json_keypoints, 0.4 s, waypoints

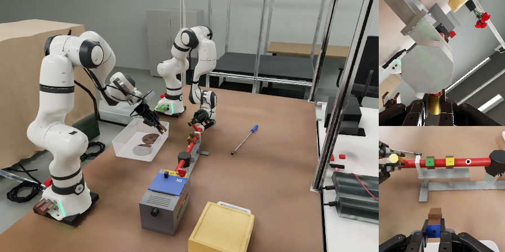R 136 15 173, 69 5 -72, 7 -100 0, 22. L 291 120 173, -5 -99 13, 76 5 64, 21. Camera 767 -1175 890, -31 83 -47, 94 35 0
{"right": {"points": [53.2, 9.0, 259.2, 134.7, 36.1, 172.9, 137.7, -6.0, 172.8]}, "left": {"points": [297.6, 239.1, 157.6, 307.2, 121.2, 186.7, 275.6, 119.3, 160.1]}}

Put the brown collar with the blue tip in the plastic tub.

{"right": {"points": [8.7, 15.1, 244.3, 91.1, 29.6, 157.7, 92.4, 9.6, 157.9]}, "left": {"points": [297.6, 239.1, 158.0, 299.2, 120.7, 180.0, 283.7, 119.8, 166.9]}}
